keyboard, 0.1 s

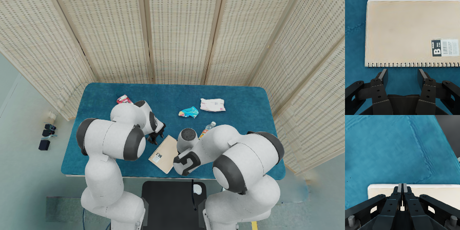R 66 1172 390, -4 100 3, -60 0 -80, 1. L -78 1180 496, 27 94 -21, -60 0 -80, 49. Camera 1228, 1 87 50, 100 -1 0

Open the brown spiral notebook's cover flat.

R> x1
